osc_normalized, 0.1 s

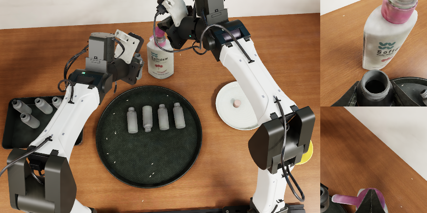R 517 2 276, 52 68 -51, 79 -61 -1, 0. L 457 81 189, 58 -47 -66, -56 -83 9, 30. Camera 24 20 891, 37 0 -93, -5 -100 -2

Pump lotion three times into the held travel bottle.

[0.000, 0.000, 0.000, 0.000, 0.000, 0.000, 1.00, 0.051, -0.041, 0.009, -0.010, -0.042, -0.016, 1.00]
